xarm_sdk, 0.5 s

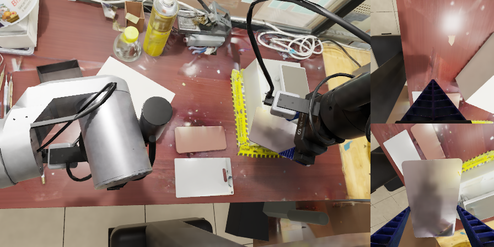R 248 -168 246, 1 1 -100, 91 -42 1, 87. L 219 200 143, 0 0 -100, 100 0 0, 0. Camera 146 211 717, 26 -28 -93, -7 -96 27
right.set_servo_cartesian([248.3, -167.7, 245.9, 179.7, -0.5, 65.4])
right.set_gripper_position(714)
left.set_servo_cartesian([218.9, 200.3, 142.7, -179.9, -0.2, 90.0])
left.set_gripper_position(0)

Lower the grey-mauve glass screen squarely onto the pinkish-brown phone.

right.set_servo_cartesian([262.4, -104.7, 144.6, 180.0, 0.2, 80.7])
right.set_gripper_position(624)
left.set_servo_cartesian([219.0, 200.4, 142.7, -179.9, -0.3, 90.0])
